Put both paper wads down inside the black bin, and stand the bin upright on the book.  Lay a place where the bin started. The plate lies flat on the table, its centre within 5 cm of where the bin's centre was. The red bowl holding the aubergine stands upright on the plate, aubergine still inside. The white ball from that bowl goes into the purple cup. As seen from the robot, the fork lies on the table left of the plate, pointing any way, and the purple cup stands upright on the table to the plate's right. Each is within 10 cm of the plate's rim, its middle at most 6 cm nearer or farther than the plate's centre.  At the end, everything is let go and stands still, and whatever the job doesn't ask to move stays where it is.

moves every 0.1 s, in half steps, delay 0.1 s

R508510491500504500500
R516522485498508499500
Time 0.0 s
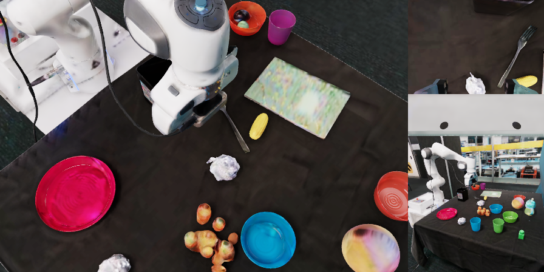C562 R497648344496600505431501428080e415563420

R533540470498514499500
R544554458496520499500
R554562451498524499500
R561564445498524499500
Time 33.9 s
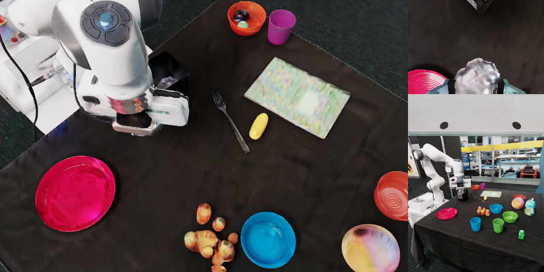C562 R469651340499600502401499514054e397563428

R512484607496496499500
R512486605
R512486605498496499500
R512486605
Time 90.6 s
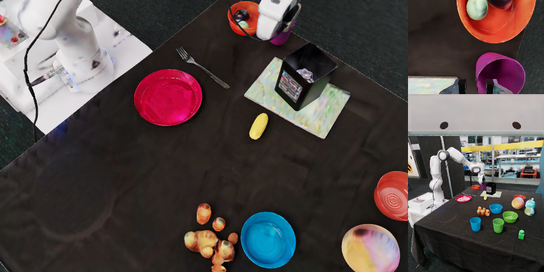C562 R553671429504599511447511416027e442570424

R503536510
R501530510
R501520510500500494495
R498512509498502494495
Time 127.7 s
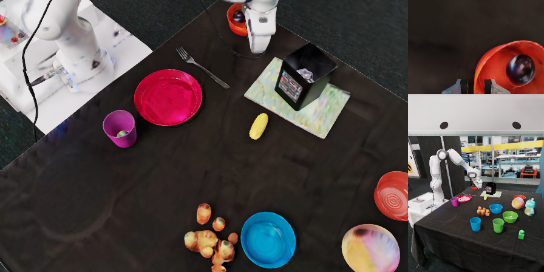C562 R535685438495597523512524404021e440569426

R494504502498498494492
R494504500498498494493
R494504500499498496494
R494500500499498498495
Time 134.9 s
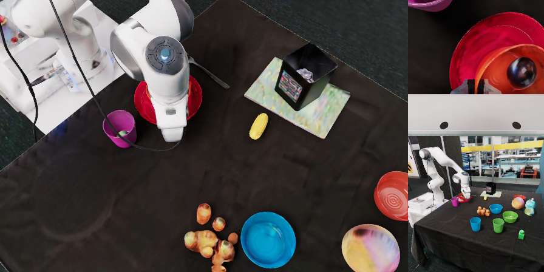C562 R479682367493598521512522403003e411563420

R498518509504498493500
R498512509504498493500
R500508508504498491500
R500506508502500491500
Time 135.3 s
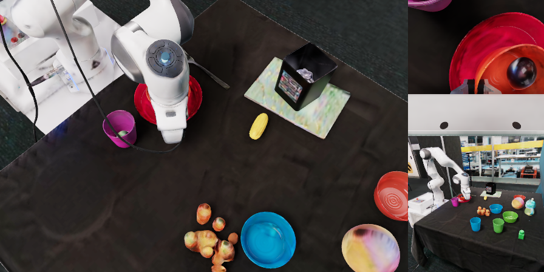C562 R479684367493597521512522403003e412563420

R500506508502500491500
R498506507502500493500
R498504507503498495520
R499500504501498498520
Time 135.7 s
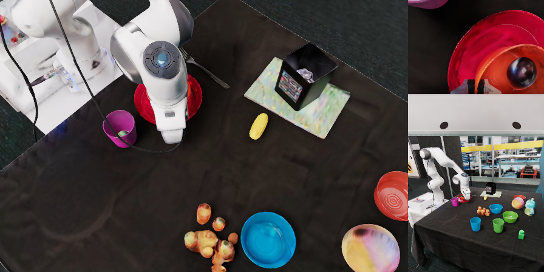C562 R479685367496597522513522403007e412563420

R499498502499500498512
hold
R501496502
R499496502
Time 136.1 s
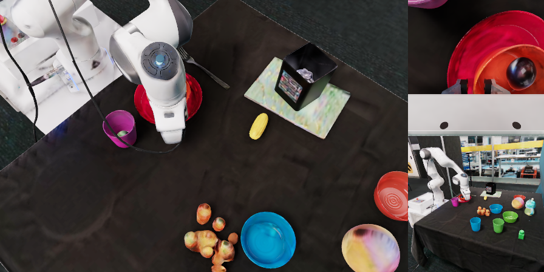C562 R479685367496597522514523404022e412563420

R501496502
R501496502
hold
hold
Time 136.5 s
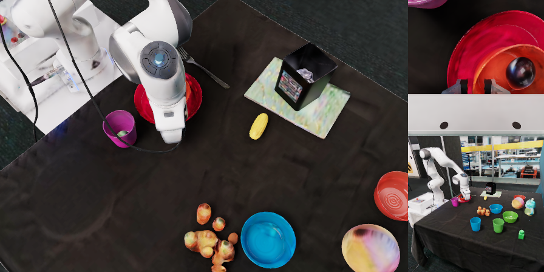C562 R479685367497597522514522404022e411563420

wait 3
R499486498
R501472496
R501442489
R501414483
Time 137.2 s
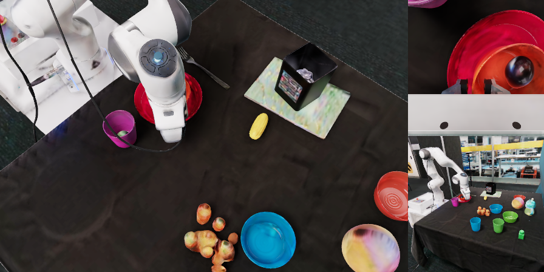C562 R479683367498598522514522403022e409563421

R502386487494500502540
R501370489484500503540
R499362502476500503540
R498360515472500504524
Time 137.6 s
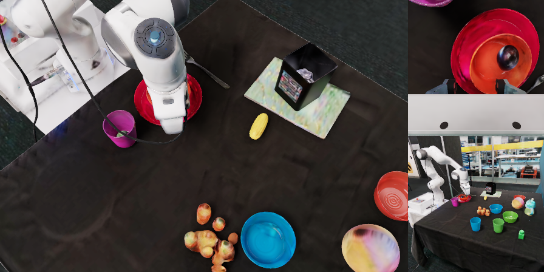C562 R481669366500598519514519403062e401563425

R495368520472502504511
R493378521472502504500
R491404513474502505500
R491426505479502506500
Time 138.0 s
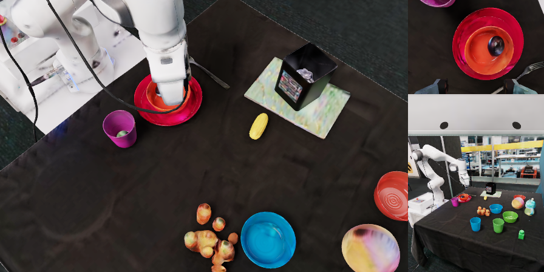C562 R483650370502600508515507401079e389564434

R491456496485502506500
R491478492490502509500
R492490488495502510500
R492496488495502510500
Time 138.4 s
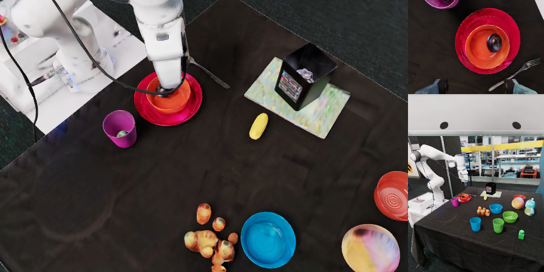C562 R482643372504600502515501401079e384566438

R494496487495502510500
R494496487495502510500
R497496488496502509500
R500496492498502507500
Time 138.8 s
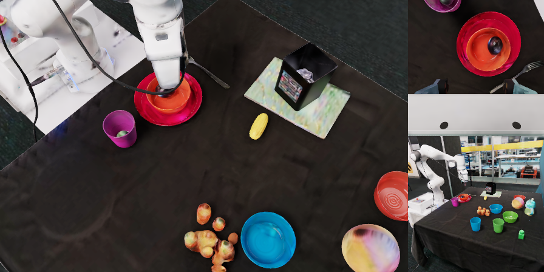C562 R481643372502600501514500401079e384566438

R502498493
R505502494
R505504496
R504502499
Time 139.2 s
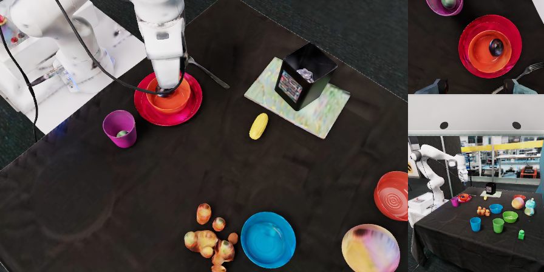C562 R481643371500600500514500401079e386566439

hold
hold
hold
hold
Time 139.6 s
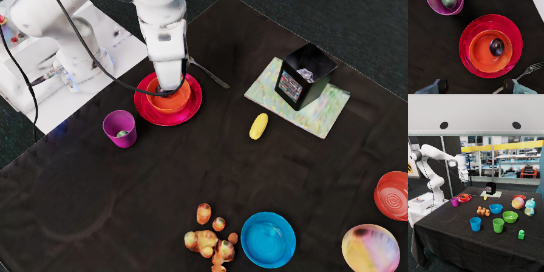C562 R482643370499600500514500401079e387566438

hold
hold
hold
hold
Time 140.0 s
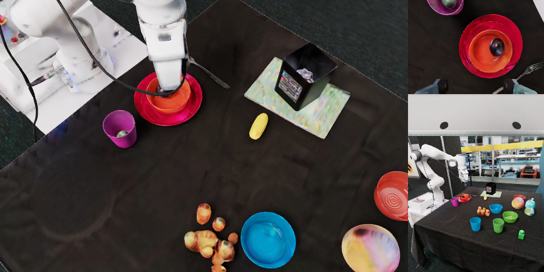C562 R482643370499600500514500401079e387566438

hold
hold
hold
hold
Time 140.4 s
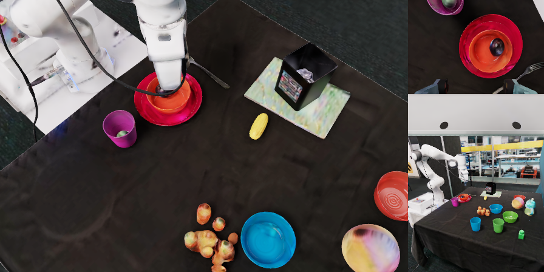C562 R482643370499600500514500401079e387566438

hold
hold
hold
hold
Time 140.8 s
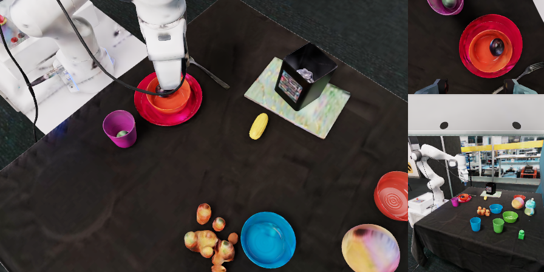C562 R482643370499600500514500401079e386566438

done
